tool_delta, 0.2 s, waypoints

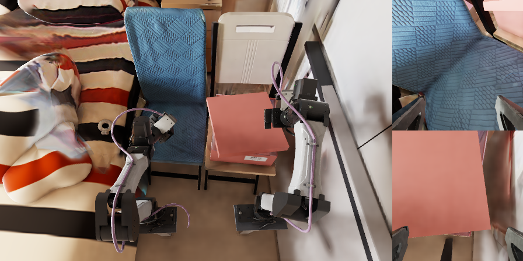R 292 666 441, 1 88 48, 100 -2 1, 90. L -152 780 514, 33 44 83, 69 49 -53, 66. Camera 976, -2 86 51, 100 2 0

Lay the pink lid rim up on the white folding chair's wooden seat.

L540505536502532534501
